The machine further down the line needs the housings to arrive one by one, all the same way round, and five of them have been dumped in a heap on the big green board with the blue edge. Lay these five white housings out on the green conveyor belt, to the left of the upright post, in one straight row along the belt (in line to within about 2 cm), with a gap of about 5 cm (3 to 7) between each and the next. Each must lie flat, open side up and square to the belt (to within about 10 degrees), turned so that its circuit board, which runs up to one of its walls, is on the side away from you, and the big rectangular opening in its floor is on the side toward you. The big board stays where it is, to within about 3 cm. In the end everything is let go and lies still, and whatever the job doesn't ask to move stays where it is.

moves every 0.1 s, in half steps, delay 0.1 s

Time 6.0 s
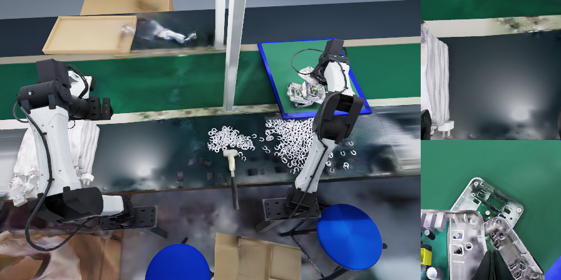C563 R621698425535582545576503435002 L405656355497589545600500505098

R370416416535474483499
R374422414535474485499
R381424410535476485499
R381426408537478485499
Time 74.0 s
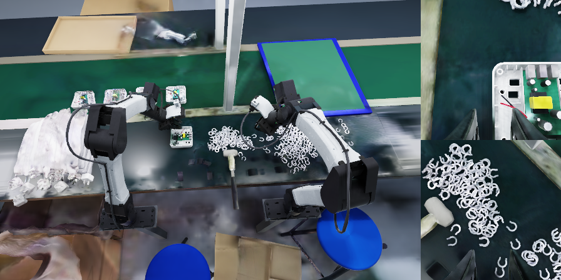C563 R544692365461587530562501578028 L465723384564577504507500400028

L504548504
L504540502496502502492
L504532500496502502492
L504528498496502502495
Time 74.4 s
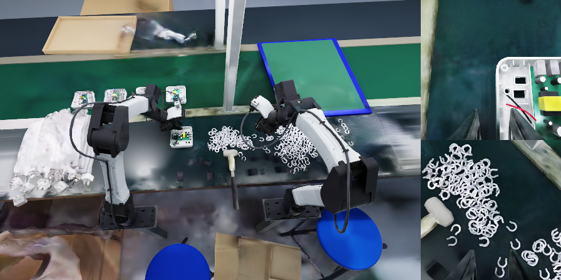C563 R544692365461587530562501578028 L465726385563577504507499400023

L502526498
L502526498
L502526498
L502524498496502502480
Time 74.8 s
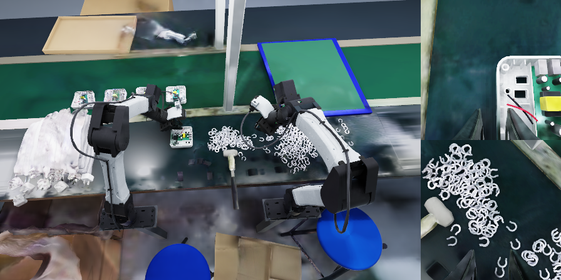C563 R544692365461587530562501578028 L465727385563577503507498400020

L502514498498502502480
L502504500500502500493
L502502498
L502502496
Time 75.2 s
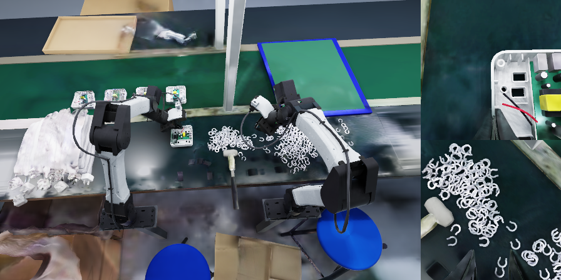C563 R544692365461587530562501578028 L465729385563577502506498400002

L502502496
L502478498
L502454498
L507424519500482500499
L511402537500464500499
L520406574502428500499
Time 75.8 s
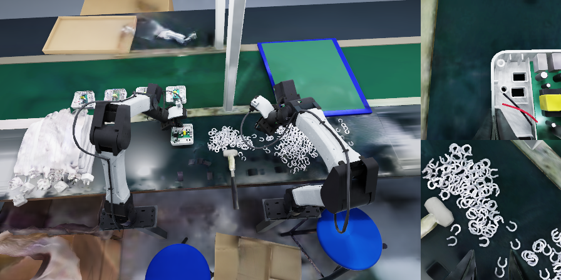C563 R544692365461587530562501578028 L466726386563578503508497400002

L529416611504398500499
L533440639506376500499
L528460653506364498499
L521470664508356497499
